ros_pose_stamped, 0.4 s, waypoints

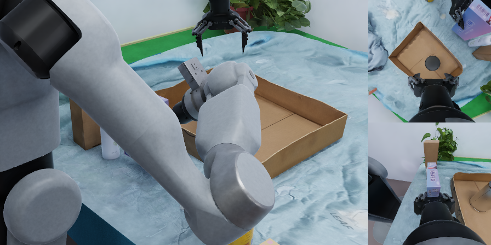R 345 26 125, -11 75 -65, 99 15 0, 32. L 616 73 225, 12 1 -99, -72 69 -8, 102. Camera -332 -904 809, 56 66 -50, 77 -64 0
right_pose: {position: {x: 0.3447, y: 0.0256, z: 0.1247}, orientation: {x: -0.593, y: -0.687, z: -0.274, w: 0.318}}
right_gripper: {position: 0.0321}
left_pose: {position: {x: 0.6164, y: 0.0733, z: 0.2253}, orientation: {x: -0.392, y: 0.918, z: -0.021, w: 0.059}}
left_gripper: {position: 0.1016}

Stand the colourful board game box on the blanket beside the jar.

right_pose: {position: {x: 0.3446, y: 0.0263, z: 0.1390}, orientation: {x: -0.590, y: -0.688, z: -0.277, w: 0.319}}
right_gripper: {position: 0.0000}
left_pose: {position: {x: 0.6166, y: 0.0735, z: 0.2253}, orientation: {x: -0.392, y: 0.918, z: -0.021, w: 0.059}}
left_gripper: {position: 0.1017}
